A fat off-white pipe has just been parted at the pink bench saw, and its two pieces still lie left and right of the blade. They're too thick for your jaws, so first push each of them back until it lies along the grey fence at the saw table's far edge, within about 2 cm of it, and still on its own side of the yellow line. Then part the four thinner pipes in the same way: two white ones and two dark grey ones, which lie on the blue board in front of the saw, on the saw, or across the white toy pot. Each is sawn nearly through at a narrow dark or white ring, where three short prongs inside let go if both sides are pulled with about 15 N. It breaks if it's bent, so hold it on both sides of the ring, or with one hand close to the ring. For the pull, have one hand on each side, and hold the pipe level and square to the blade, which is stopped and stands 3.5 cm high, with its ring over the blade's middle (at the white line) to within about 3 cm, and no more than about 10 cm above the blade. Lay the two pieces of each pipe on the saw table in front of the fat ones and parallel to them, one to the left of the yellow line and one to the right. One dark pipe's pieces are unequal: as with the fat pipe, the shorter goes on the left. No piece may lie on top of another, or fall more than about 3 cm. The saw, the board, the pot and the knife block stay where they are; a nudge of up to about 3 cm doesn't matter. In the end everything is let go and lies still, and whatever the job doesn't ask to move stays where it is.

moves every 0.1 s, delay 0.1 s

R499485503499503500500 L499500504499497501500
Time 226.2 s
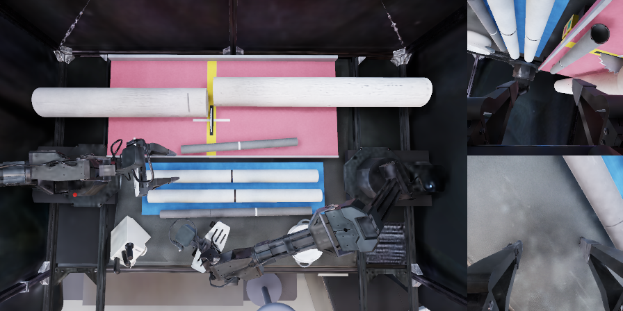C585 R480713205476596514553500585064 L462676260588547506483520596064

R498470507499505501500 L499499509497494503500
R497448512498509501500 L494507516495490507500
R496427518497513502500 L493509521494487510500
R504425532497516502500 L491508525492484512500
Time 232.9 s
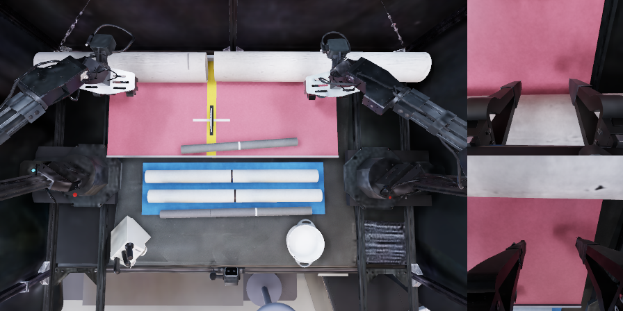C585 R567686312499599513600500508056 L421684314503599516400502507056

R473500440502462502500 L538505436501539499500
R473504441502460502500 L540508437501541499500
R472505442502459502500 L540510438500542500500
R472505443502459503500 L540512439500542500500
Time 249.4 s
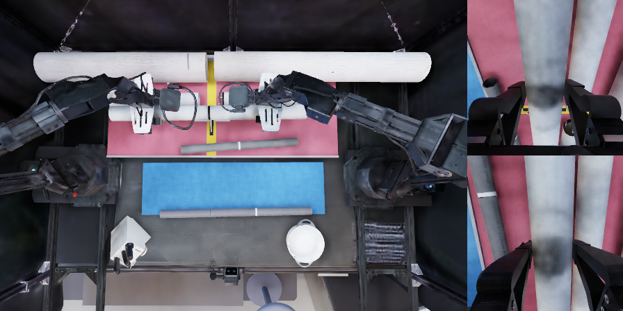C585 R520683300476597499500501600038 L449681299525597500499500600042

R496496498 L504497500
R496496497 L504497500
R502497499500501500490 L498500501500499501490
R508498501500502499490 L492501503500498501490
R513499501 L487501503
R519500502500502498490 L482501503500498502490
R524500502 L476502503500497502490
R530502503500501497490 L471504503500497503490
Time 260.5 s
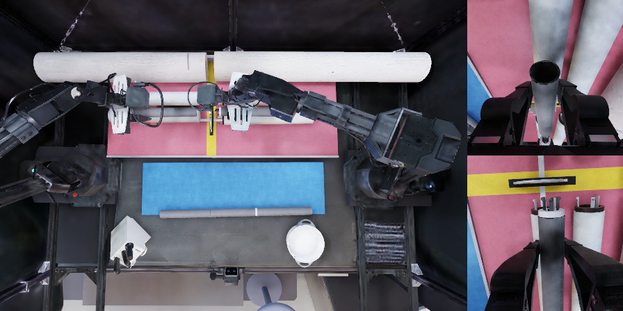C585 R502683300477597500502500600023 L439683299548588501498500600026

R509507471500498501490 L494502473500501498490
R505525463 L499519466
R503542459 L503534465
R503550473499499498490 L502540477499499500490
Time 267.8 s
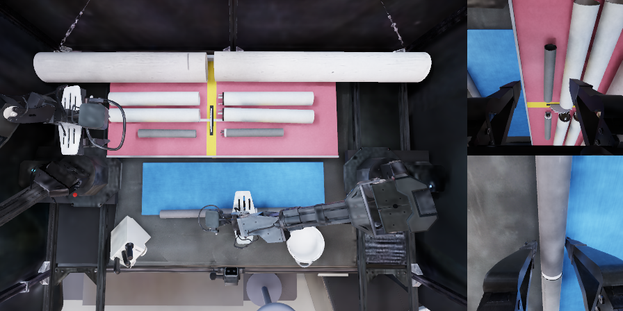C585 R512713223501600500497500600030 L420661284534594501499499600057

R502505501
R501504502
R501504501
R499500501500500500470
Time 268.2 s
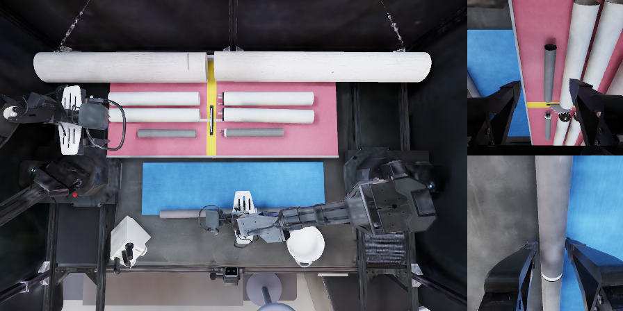C585 R512714223502600500497500600030 L420661284534594501499499600057

R497496501500500501470
R495481500500501501478
R494466499500501502478
R493441499499500503478
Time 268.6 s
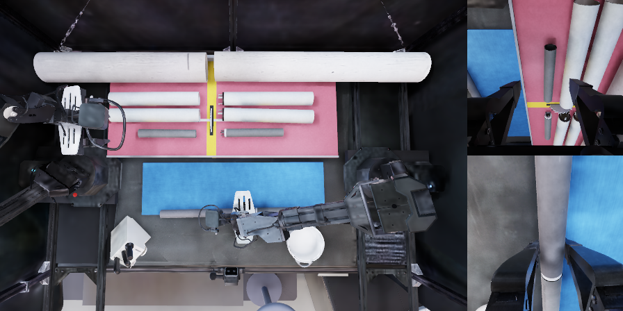C585 R512712223503600500497500600022 L420661284534594501499499600057

R492422500499501504490
R490416510499509504490
R487416520499517504490
R482438537500531502490
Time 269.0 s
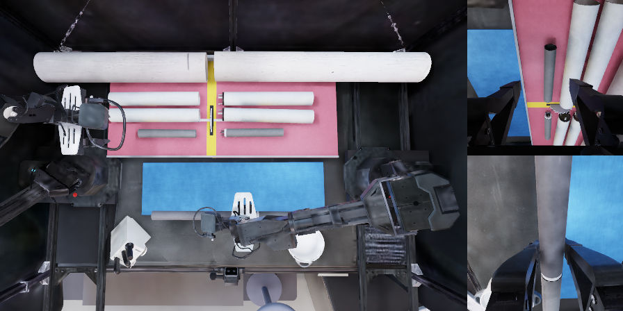C585 R511691224503600500503500600022 L420661284534594501499499600057

R478458550500540501490
R475473556500544501490
R476481557500545501490
R477484554500545501490
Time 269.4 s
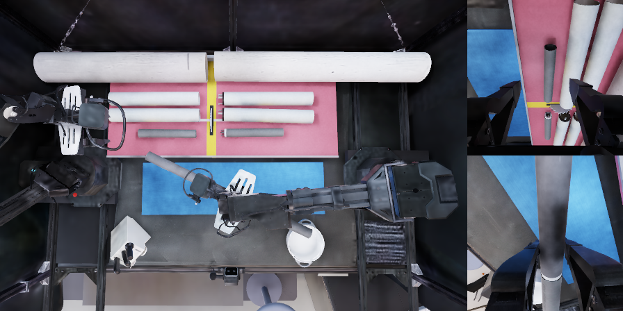C585 R504677239502600500549499587022 L420661284534594501499499600057

R478484553501544501490
R483487548501544501490
R489490544500544501490
R494492538500544501490
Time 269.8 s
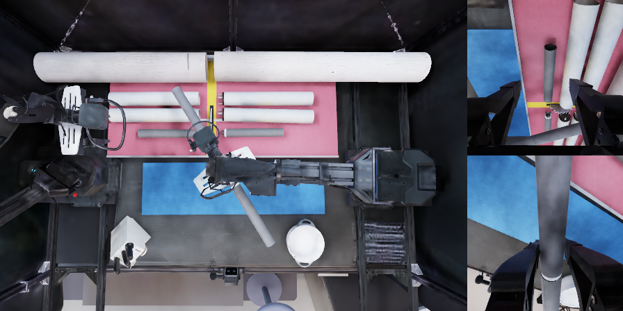C585 R498674256502600499588499547022 L420661284534594501499499600057

R496494536501544501490
R498496535501544501490
R498495534501544501490
R498496535501544501490 L504499502
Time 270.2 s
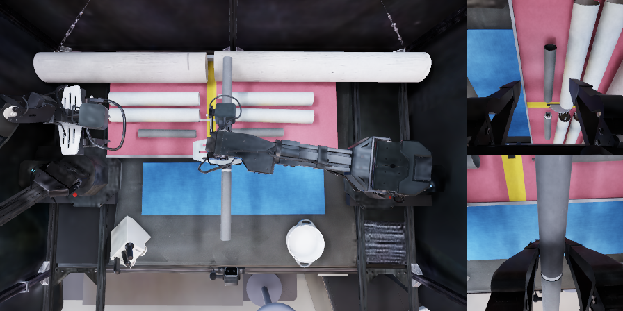C585 R497673267502600499600498493022 L420661284534594501499499600057

R498497536501544501490 L508498504
R498500535501544501490 L519499508
R497502536501544501490 L528500510
R496503535501544500490 L535500512
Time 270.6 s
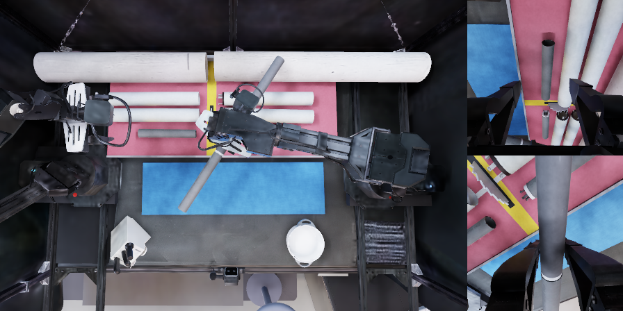C585 R497674277501600499580498441022 L424662285534594501498500600057

R496503535501543501490 L538499514
R497504535501543500490 L539500515
R497503535501544501490 L539499515
R497510534501539500490 L543507518
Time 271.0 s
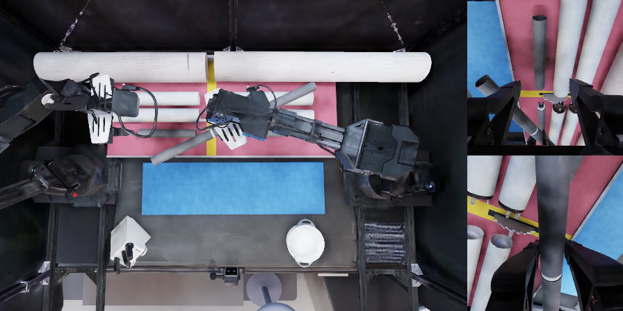C585 R495677288501600499537499407022 L437662290534594500498501600057

R497514534501535500490 L546515521
R499516526501521501490 L538520519
R501515518500509501490 L529521516
R502509510 L515512509
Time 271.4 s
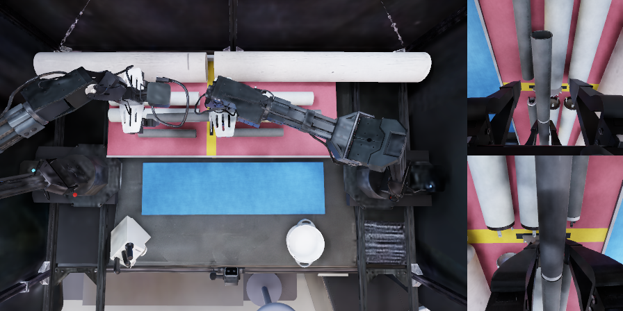C585 R494682296500600500502500400022 L451669297533594500498501600057

R503505505 L507502504
R503501503 L503496500
R502499503 L502495500
R502499503 L502495500
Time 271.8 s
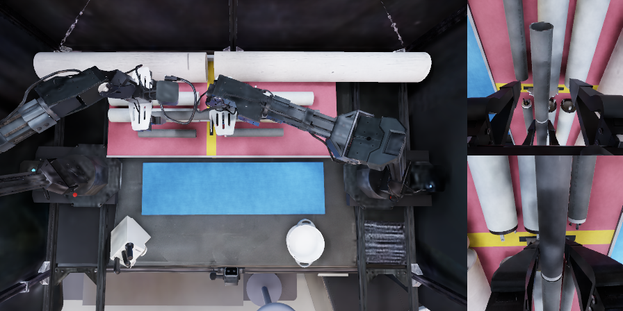C585 R494684297500600499501499400022 L454672299533594500498501600057

R502499503 L502495500
R502499503 L501495499
R502499504 L501496499
R501499502 L500497500
L501498500
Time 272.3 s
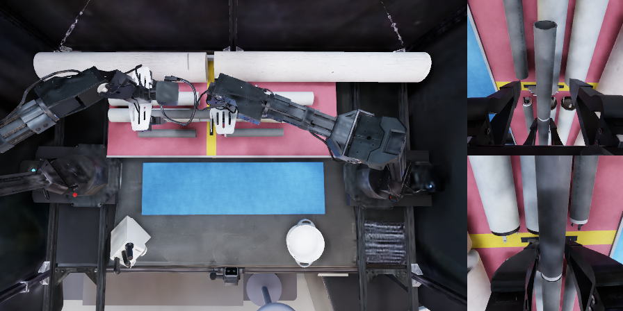C585 R494684298500600499500499400022 L454671299534594501498500600057

hold
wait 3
L498514500
L497527499499500501500
L496538497
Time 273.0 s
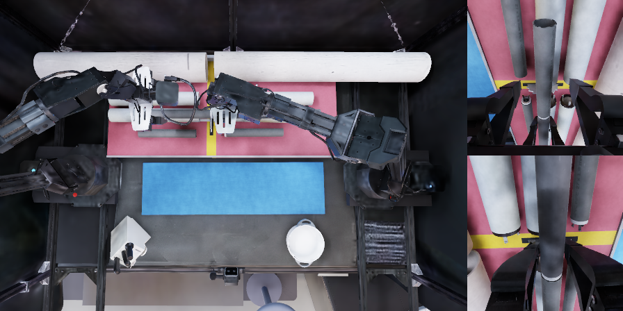C585 R494684298501600499500499400022 L455672299535594502499499600057

L495541497497500502500
L496529497498500502472
L495517497498499502472
L495510497498499502484
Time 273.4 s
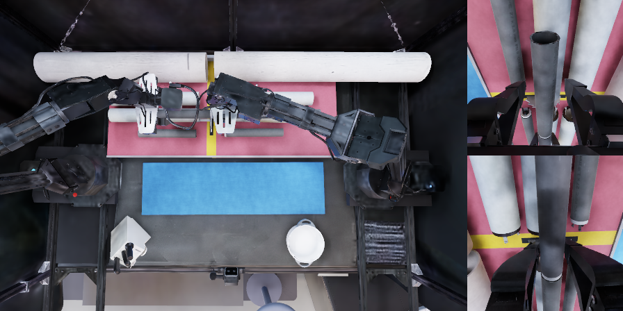C585 R494684298501600499500499400022 L455681299535594501500499600039

L494509497498499502500
L495509497498499502500
L495509497498499502500
L496506498
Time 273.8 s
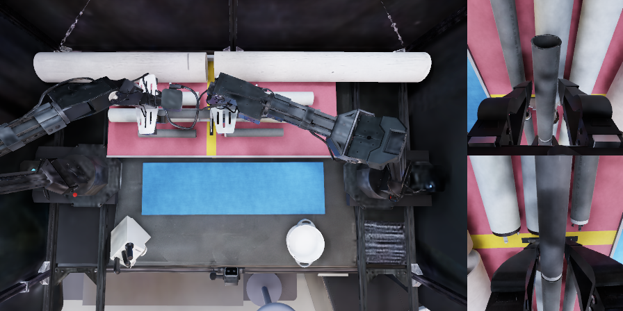C585 R494684298501600499500499400022 L454682299535594501499499600030

L498500500499499500470
L500496501500500500470
L502495502501500499475
L501496502501500499475
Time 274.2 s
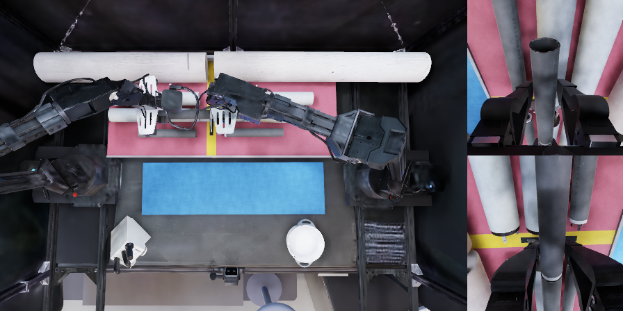C585 R494684298500600499500499400022 L454683298534594500499500600027

R506500503501501499490 L495498503500499501475
R512501505501502497490 L489501505500498502490
R517501505500502497490 L485500505501498502490
R522500505500502497490 L482499506501498502490
R526501506500502496490 L477499507501498502490
R530502507500502495490 L473502507501498503490
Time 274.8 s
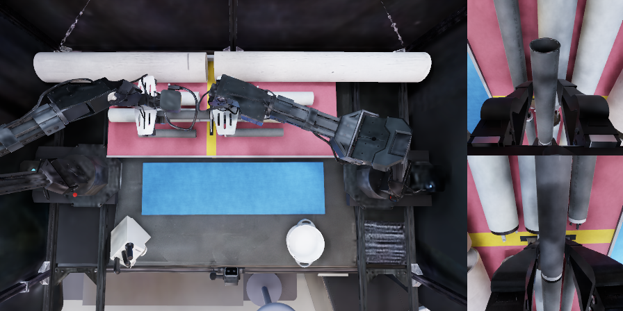C585 R496684298500600500500500400022 L452683298534594500499500600027

R525498506500501498490 L477499505501498500490
R519494500500500502490 L484496500
R515493490500498503490 L487496492500501498490
R514495483500498503490 L489498486500502498490
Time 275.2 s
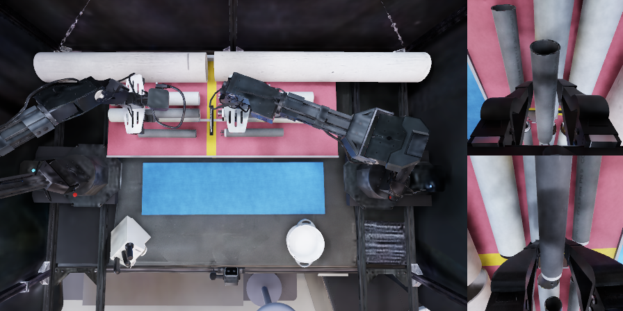C585 R503685299502600500498500400022 L445683299533595501498500600027

R510498462 L494501466
R505502444 L498503448
R503517435 L502518442
R503530439 L502532447
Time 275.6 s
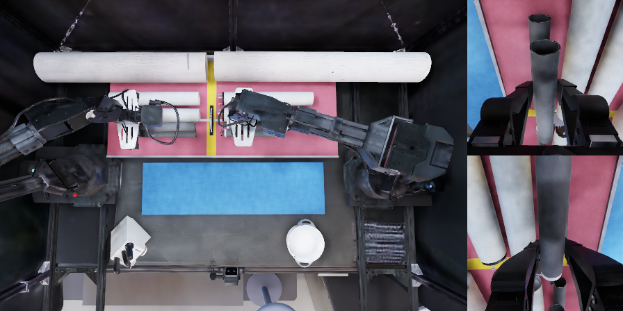C585 R506686287500600500498500400022 L442684286534594501498500600027

R505540465499499499490 L500540470500501501490
R506544488499499498490 L498540489
R504528501500500498514 L499525503500499500514
R503514503500500499512 L502509506501499499509
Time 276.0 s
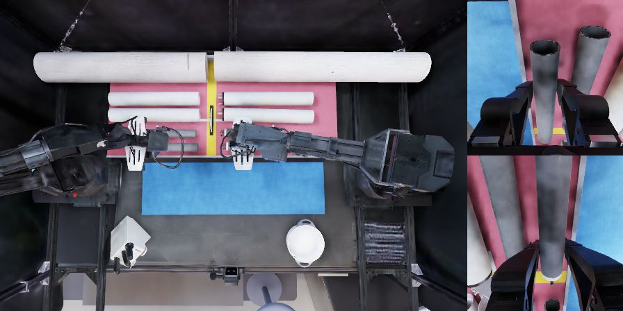C585 R506697276499600500500500400023 L443696276534594500500500600027

R504505502500500499510 L502501504500499500507
R504505501 L500501502
R506506501 L500500502
R505505501 L501500502
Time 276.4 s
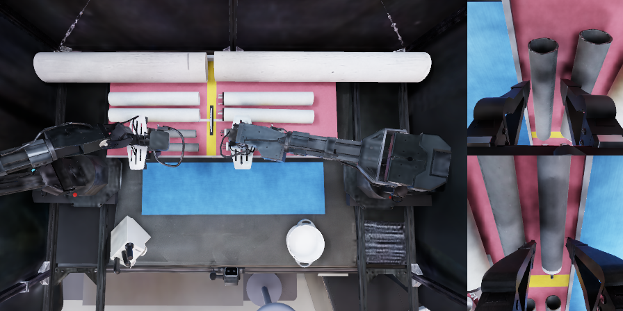C585 R506698276499600500500500400033 L443698276535594500499500600035

R505505500 L501499502
R505505500 L501500502
R504505500 L502499503
R503504500 L502498502
R502503500 L501498502
R501502500 L502498501
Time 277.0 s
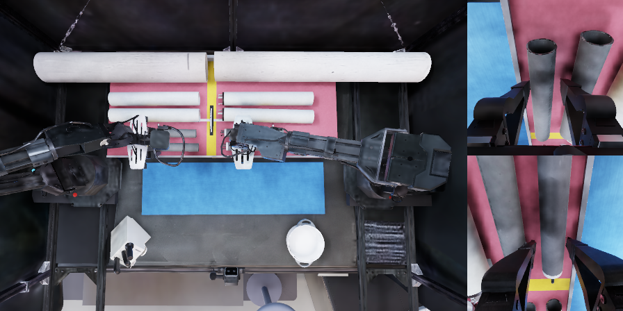C585 R507699277500600500500500400033 L443698277534594500499500600035

hold
hold
R499484500 L501485501501500499500
R497467500500500502500 L503469501
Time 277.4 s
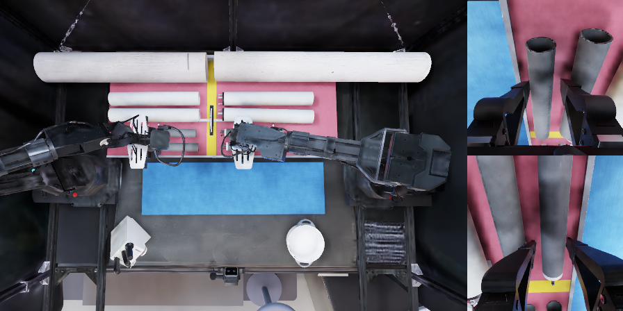C585 R507699277501600500500500400033 L443697277534594500499500600035

R501449497500500503530 L497452499501500498529
R506434495500500504530 L489444495501500499529
R526435487500500502518 L470445488500499499517
R544442480 L455448482
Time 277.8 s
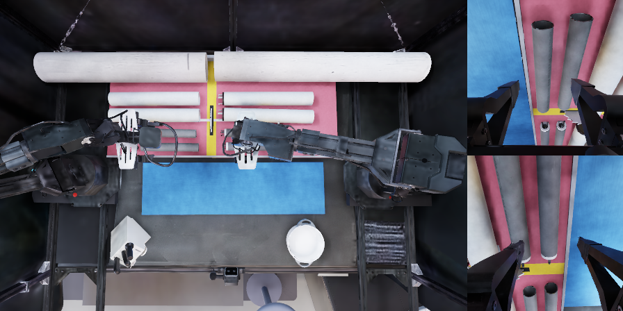C585 R510685276501600500500500400061 L441681276536593501500499600062

R543455479 L455463481499500501500
R534466481 L463475484499499502500
R519481488 L479487490
R508491493 L491495496
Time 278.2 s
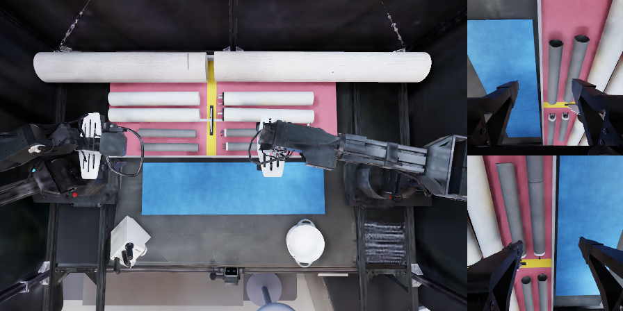C585 R523670271500600500500500400063 L427668270536593501500499600063

R502496495 L498498499
R501497496
R501497496
R500497496
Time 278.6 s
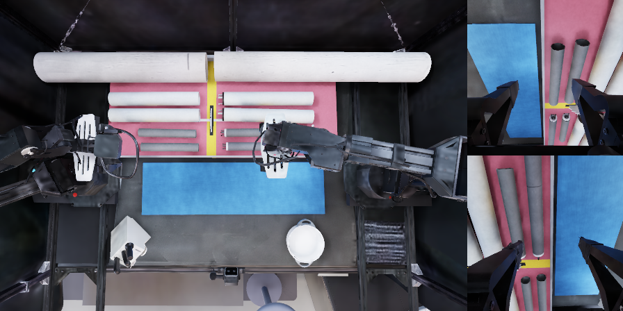C585 R524669270500600500500500400063 L426667269535594501500499600063

R500498497
R500499498
hold
hold
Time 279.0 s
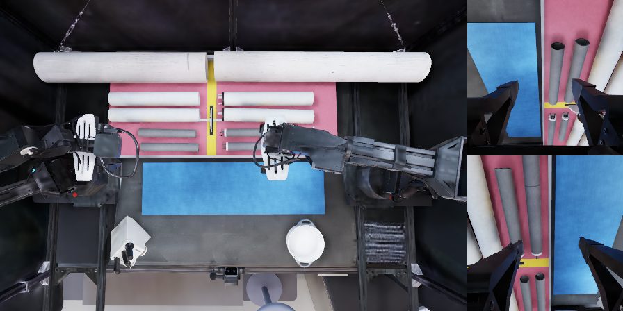C585 R524669269500600500500500400063 L426667269535594501499499600063

hold
hold
hold
hold
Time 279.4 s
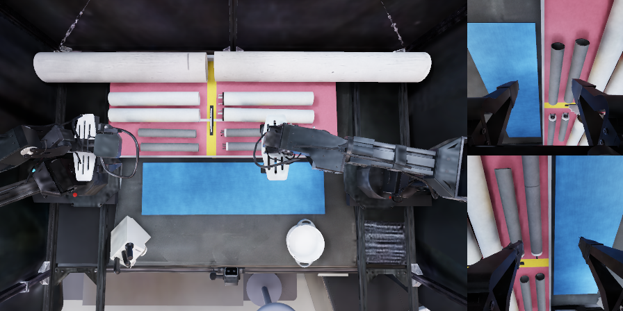C585 R524669269500600500500500400063 L426667269535594501499499600063

hold
hold
hold
hold
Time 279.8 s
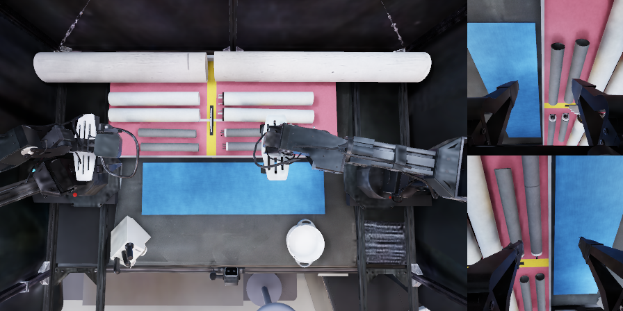C585 R524669269500600500500500400063 L426667269535594501499499600063

hold
hold
hold
hold
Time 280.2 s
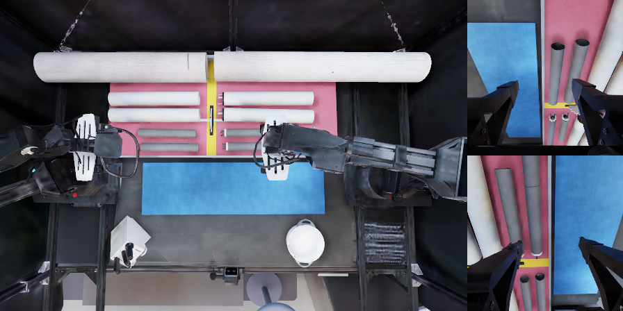C585 R524669269500600500500500400063 L426667269535594501499499600063

done
